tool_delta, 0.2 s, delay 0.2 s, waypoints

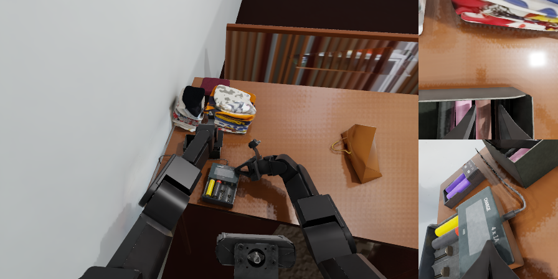R 99 827 526, -87 46 15, 41 53 74, 0. L 4 832 665, 11 90 43, 99 -6 -14, 23. Camera 871, -1 77 63, 100 1 0

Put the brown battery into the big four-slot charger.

R476506503499496505500 L503494504501500499499
